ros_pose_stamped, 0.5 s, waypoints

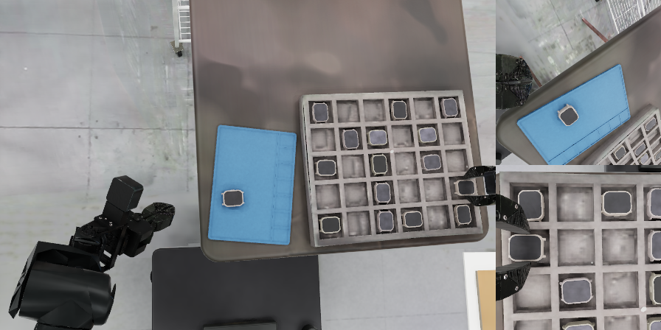R 334 -506 -104, 0 14 -99, 100 4 0, 39. L 294 228 -84, 28 -52 -81, -56 -77 30, 0. Camera 281 190 843, 12 -15 -98, -2 -99 14
right_pose: {position: {x: 0.3345, y: -0.5064, z: -0.1038}, orientation: {x: -0.691, y: -0.720, z: -0.048, w: 0.049}}
right_gripper: {position: 0.0386}
left_pose: {position: {x: 0.2943, y: 0.2282, z: -0.0838}, orientation: {x: 0.917, y: -0.255, z: 0.213, w: 0.222}}
left_gripper: {position: 0.0000}

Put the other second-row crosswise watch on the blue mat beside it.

right_pose: {position: {x: 0.3306, y: -0.3294, z: -0.0862}, orientation: {x: -0.689, y: -0.722, z: -0.050, w: 0.051}}
right_gripper: {position: 0.0278}
left_pose: {position: {x: 0.2943, y: 0.2281, z: -0.0838}, orientation: {x: 0.917, y: -0.254, z: 0.213, w: 0.222}}
